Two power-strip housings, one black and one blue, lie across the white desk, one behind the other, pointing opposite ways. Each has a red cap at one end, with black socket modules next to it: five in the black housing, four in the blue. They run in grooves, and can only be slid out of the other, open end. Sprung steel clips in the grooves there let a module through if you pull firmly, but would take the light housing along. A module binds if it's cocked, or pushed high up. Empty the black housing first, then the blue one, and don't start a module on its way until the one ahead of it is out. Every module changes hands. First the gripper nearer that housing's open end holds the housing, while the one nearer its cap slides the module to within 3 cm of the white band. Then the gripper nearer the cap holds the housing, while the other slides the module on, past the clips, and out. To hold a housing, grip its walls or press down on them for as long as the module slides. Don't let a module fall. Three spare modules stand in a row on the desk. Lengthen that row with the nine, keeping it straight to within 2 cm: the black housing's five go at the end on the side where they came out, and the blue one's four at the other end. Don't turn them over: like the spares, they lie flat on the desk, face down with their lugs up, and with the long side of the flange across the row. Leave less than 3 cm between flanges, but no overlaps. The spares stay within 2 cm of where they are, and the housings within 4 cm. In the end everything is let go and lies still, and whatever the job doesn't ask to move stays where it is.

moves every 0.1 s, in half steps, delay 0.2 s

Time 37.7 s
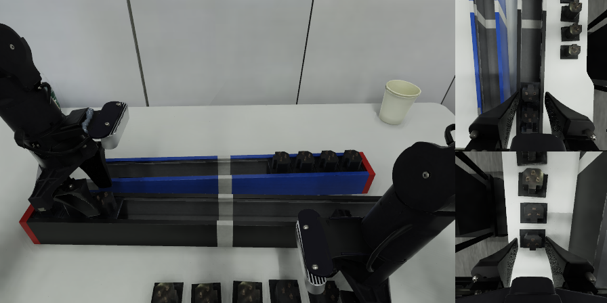C540 R536606300476597498501502600051 L454590332527596495496496400049

R522442570501504504531 L503498505
R523460598501504504531 L505498505
R522480614501502504518 L505498504
R521494618 L505496504
R516500592 L503496503
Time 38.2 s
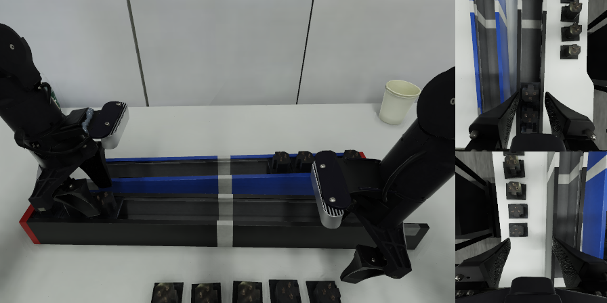C540 R539594313473596500504501600080 L454590332527596495496496400049

R511500567 L503498505
R507500533 L503498505
R505498514 L505498504
R504498501 L505498504
R504498499 L505498504
